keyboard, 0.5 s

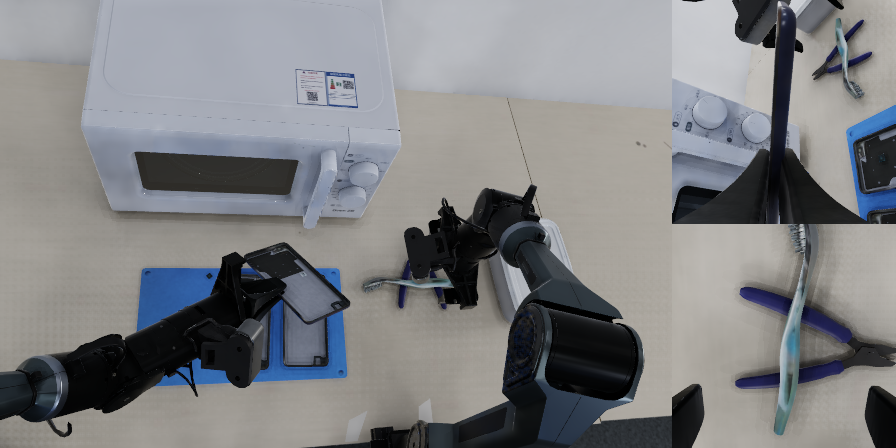R 340 779 310, 2 100 1, -13 0 99, 89. L 59 671 224, 77 31 56, 3 85 -52, 6. Camera 867, 19 88 43, 98 -21 0

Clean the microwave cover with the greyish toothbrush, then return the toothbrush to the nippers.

L> a10 r3 s15 i12 q3 j6 x6
